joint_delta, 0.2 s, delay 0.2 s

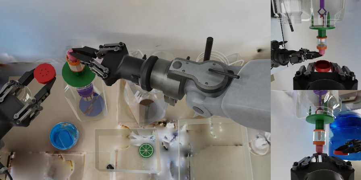R joints -99 -65 49 120 -62 -37 11, 474 89 350, 41 89 -21, -91 41 -5, 10. L joints 91 -21 -33 -126 122 26 -13, 425 150 340, 68 -69 25, 71 70 0, 43. Camera 115 -36 962, 40 -1 -92, -2 -100 0

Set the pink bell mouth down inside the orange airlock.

R452527519496446503463515 L500500500500500500500486
